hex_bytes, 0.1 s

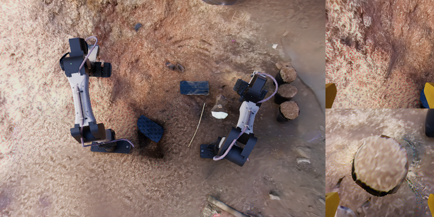R 438 1075 541, 31 71 63, 89 1 -45, 94. L -296 919 553, 4 89 46, 100 -1 -7, 94. Camera 1227, 0 93 37, 100 0 0

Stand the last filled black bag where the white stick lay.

7FE803807800800800000800800800800800800000
